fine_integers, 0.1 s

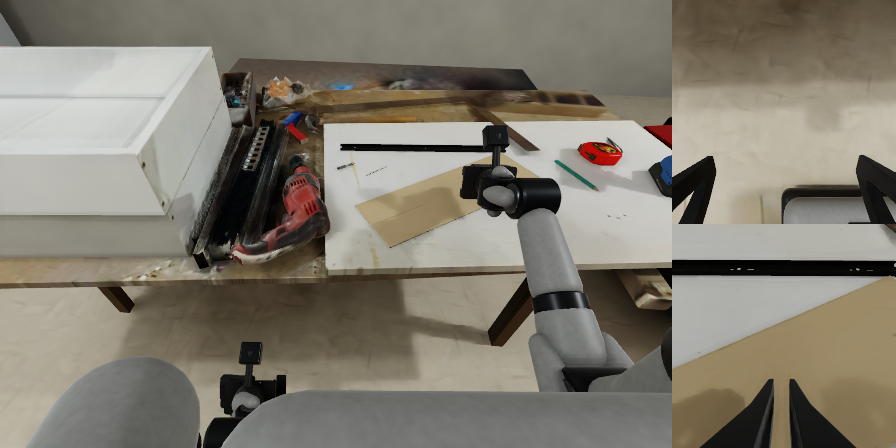R 658 -242 49, 87 -1 -50, -1 -100 0, 10. L 335 232 -288, 63 1 -77, 0 -100 -1, 89. Base. Camera 64 60 506, 70 0 -72, 1 -100 0
65790,-24177,4935,27142,-129,15747,972,33477,23226,-28752,-29514,43,-10562,8888,0,0,0

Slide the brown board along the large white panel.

67648,-24278,5065,27305,-15,15574,950,33471,23244,-28758,-29512,45,-10559,8870,-1,-1,-3
